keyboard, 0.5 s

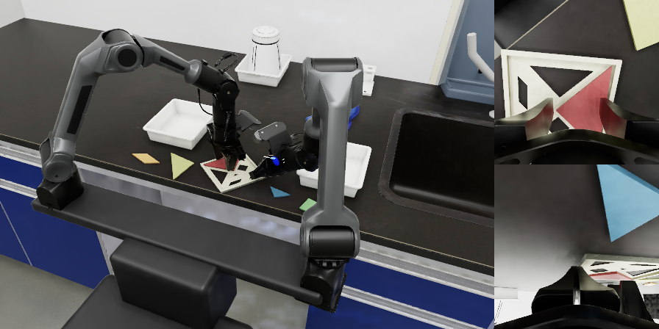R 44 708 886, -47 65 60, -78 0 -62, 0. L -60 701 903, -1 100 0, -55 -1 83, 53. Camera 730, 0 62 78, 100 0 0

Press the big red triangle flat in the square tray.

L> a11 r1 s15 q4 x15
